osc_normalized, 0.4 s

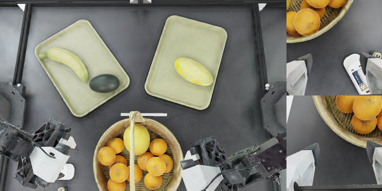R -184 -121 160, -15 47 -87, 95 31 0, 61. L -147 186 160, -20 -41 -89, -89 46 -1, 63. Camera -167 -19 839, 27 2 -96, 0 -100 -2

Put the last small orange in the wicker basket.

[0.000, 0.000, 0.000, 0.000, 0.000, 0.000, -1.00, 0.000, 0.000, 0.000, 0.000, 0.000, 0.000, -1.00]
